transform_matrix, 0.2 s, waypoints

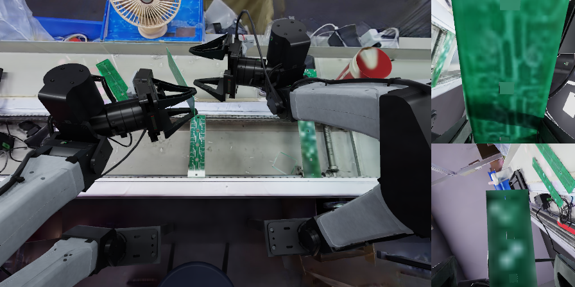R 367 19 286, 24 96 -13, -36 -4 -93, 75. L 268 38 311, 29 -95 -14, 37 -3 93, 47. Camera 65 10 684, 30 -5 -95, -5 -100 3
right matrix: 0.900 -0.362 0.243 0.367 -0.273 -0.035 0.961 0.019 -0.339 -0.931 -0.131 0.286; gripper: 0.075
left matrix: 0.885 0.369 0.285 0.268 0.317 -0.027 -0.948 0.038 -0.342 0.929 -0.141 0.311; gripper: 0.047

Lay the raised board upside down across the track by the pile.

right matrix: 0.929 -0.318 0.188 0.355 -0.203 -0.014 0.979 0.015 -0.309 -0.948 -0.077 0.300; gripper: 0.076
left matrix: 0.898 0.313 0.308 0.271 0.320 0.014 -0.947 0.034 -0.301 0.950 -0.088 0.328; gripper: 0.036
